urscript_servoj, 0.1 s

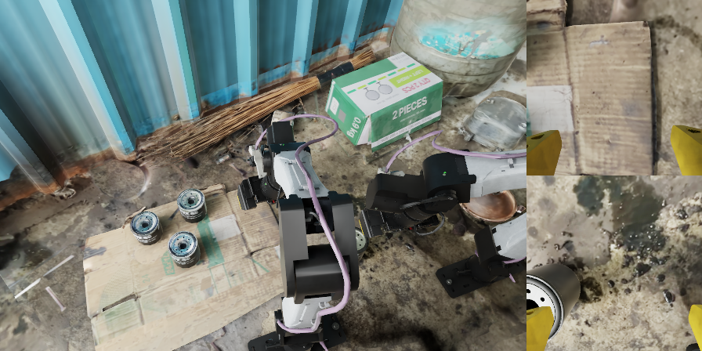R joints 63 76 54 -63 16 70, 144 -49 103, 29 -5 -96, -13 -99 2, 94. L joints -14 87 57 -44 -14 -11, 312 195 82, 31 18 -93, 2 -98 -18, 74. Camera -149 360 842, 56 -20 -81, -34 -94 0
servoj([1.1038, 1.3292, 0.9485, -1.0999, 0.2844, 1.2147]) # right
rq_move(2) # right
servoj([-0.2448, 1.5208, 0.9961, -0.7734, -0.2481, -0.2004]) # left
rq_move(55) # left

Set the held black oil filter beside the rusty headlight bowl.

servoj([1.1790, 1.4621, 1.0846, -1.1114, 0.3417, 1.2879]) # right
servoj([-0.2575, 1.5586, 0.9256, -0.6618, -0.2754, -0.2211]) # left
rq_move(57) # left
